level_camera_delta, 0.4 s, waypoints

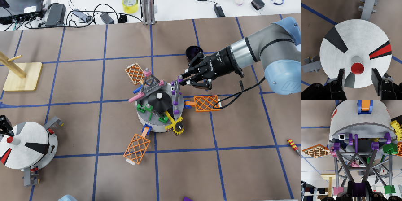R 87 569 340, -79 61 -4, 4 -1 -100, 22. L -518 620 160, 0 100 0, -84 0 -55, 46. Camera 803, -4 91 42, 100 4 0

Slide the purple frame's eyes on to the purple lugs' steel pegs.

R500514497500500500478 L500500500500500500499
